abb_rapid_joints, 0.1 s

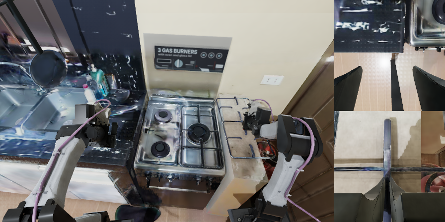R joints -17 114 54 27 -9 -4, 473 -427 24, 84 -9 -54, -12 -99 -3, 6. L joints 0 74 67 -49 6 9, 306 301 189, 56 -9 -82, -17 -98 -1, 75. Camera -114 51 821, 67 -3 -74, -8 -100 -3
T_ROB_R: MoveAbsJ [-17.0,114.3,54.0,27.3,-9.2,-4.4], vmax, fine, tool0;
T_ROB_R: g_MoveTo 6.3;
T_ROB_L: MoveAbsJ [0.4,74.3,67.0,-48.5,5.7,8.9], vmax, fine, tool0;
T_ROB_L: g_MoveTo 75.4;

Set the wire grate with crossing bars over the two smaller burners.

T_ROB_R: MoveAbsJ [-16.9,105.5,54.8,21.4,-8.8,-3.8], vmax, fine, tool0;
T_ROB_R: g_MoveTo 0.0;
T_ROB_L: g_MoveTo 75.7;
